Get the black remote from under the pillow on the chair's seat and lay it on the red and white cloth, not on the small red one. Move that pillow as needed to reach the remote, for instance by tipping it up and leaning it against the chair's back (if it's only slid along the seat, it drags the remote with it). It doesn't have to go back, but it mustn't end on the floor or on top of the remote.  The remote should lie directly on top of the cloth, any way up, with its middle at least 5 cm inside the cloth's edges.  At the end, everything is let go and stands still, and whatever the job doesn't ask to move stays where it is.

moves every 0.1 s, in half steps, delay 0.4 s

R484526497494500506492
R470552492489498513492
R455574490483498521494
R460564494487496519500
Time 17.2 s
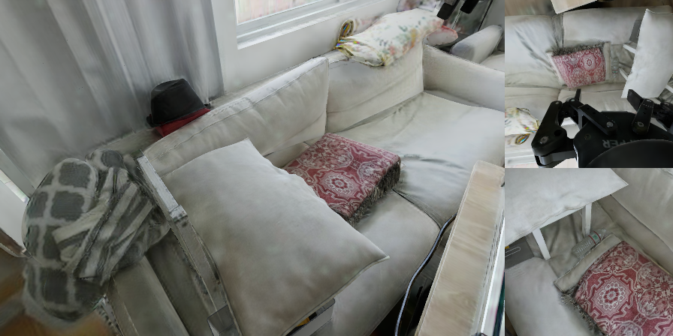C544 R600550403483598513417493444088e662474285

R458566496487496519492
R454568496485494521492
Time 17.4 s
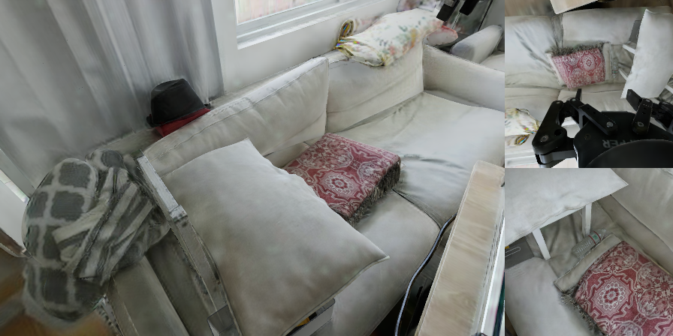C544 R599552402482598512417491445083e662474286

R448576495483494523495
R458562498487494519500
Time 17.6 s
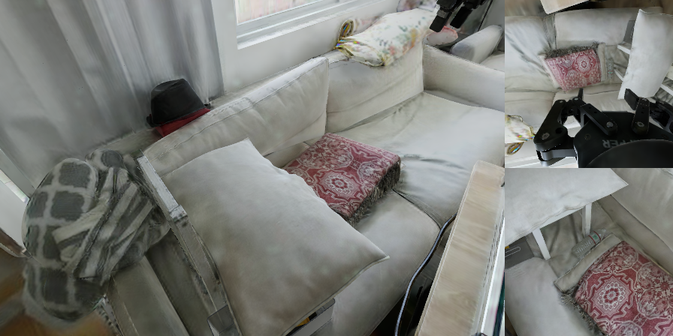C544 R596557401477597507418485445080e662473288

R458566498487496519492
R454568498487496519492
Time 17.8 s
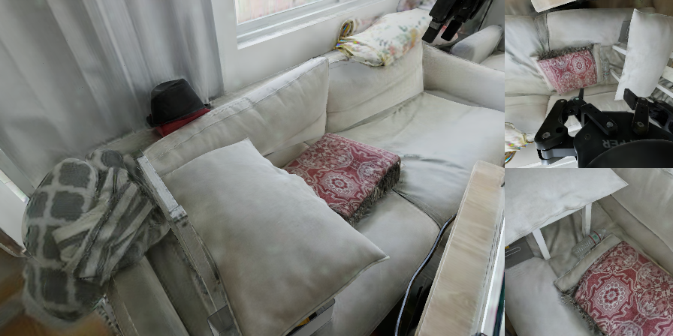C544 R593563400472596503419478446071e662472293

R448576495485496523494
R460562498489496517500
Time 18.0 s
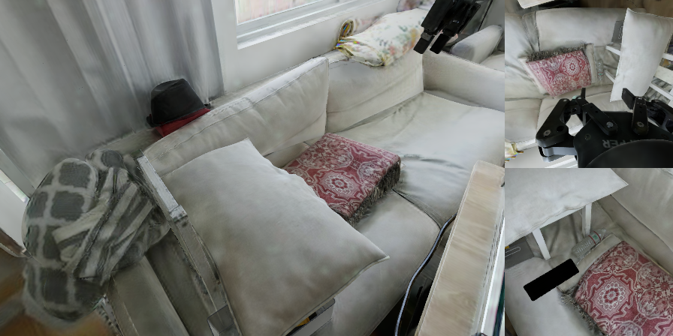C544 R590569399467594498421471446072e661471297

R460566500489496517492
R456570500487496519492
